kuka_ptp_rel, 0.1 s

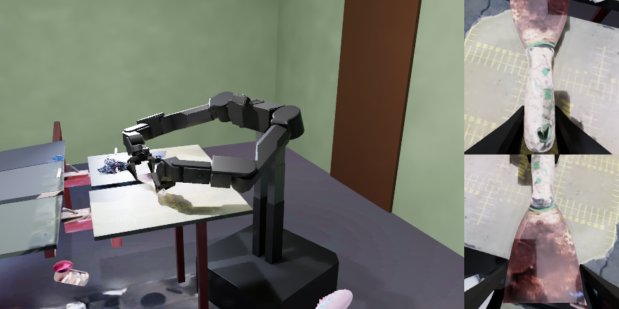R joints -63 49 61 -76 -72 60 58, 590 -223 38, 10 56 -82, 99 -14 3, 78. L joints 69 -10 -66 59 68 -55 -64, 612 -67 31, -8 -56 -83, -99 14 0, 32. Torso joints 140. Base. Camera 1544 1346 794, -65 -68 -34, -72 69 0

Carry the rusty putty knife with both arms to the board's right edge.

R: PTP_REL {A1 0.40, A2 0.01, A3 -0.31, A4 0.05, A5 0.74, A6 0.06, A7 -0.61}
R: GRIP(72.6)
L: PTP_REL {A1 -0.04, A2 0.12, A3 -0.06, A4 -0.33, A5 -0.39, A6 -0.22, A7 0.36}
L: GRIP(26.4)
